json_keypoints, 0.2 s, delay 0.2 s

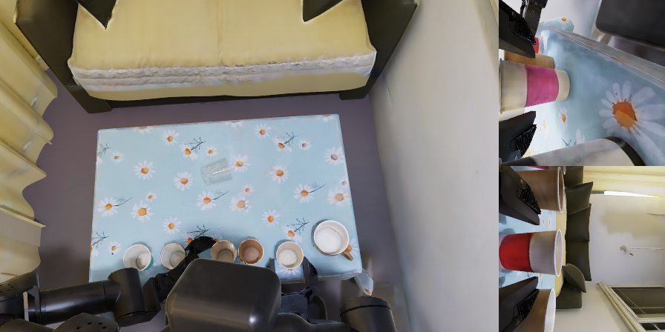R 229 -144 58, 98 0 17, 0 -100 0, 82. L 243 35 45, 38 -67 -64, 87 49 0, 82. Camera 73 -36 1298, 33 -1 -94, -7 -100 -1
{"right": {"points": [110.9, -144.8, 36.7, 228.9, -93.5, 57.7, 229.2, -195.5, 57.3]}, "left": {"points": [198.1, 115.3, 122.4, 287.7, 60.3, 45.2, 198.6, 9.8, 45.6]}}

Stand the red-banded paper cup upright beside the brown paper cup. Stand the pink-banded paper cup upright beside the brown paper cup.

{"right": {"points": [83.9, -144.1, 40.6, 202.4, -93.8, 61.9, 201.9, -196.2, 60.3]}, "left": {"points": [190.4, 130.4, 140.8, 281.1, 75.8, 64.6, 192.5, 24.6, 64.6]}}
